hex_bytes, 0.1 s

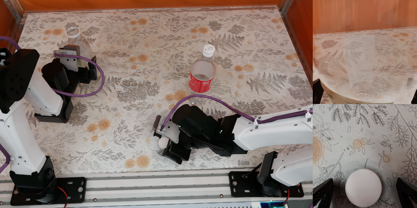R 23 695 258, -59 78 20, 32 1 95, 74. L -264 635 545, 13 18 97, 99 0 -13, 91. Camera 708, -1 87 49, 100 1 0

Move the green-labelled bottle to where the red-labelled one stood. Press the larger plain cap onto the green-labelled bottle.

7FB7FB7FF8008008002E5800800800800800800017
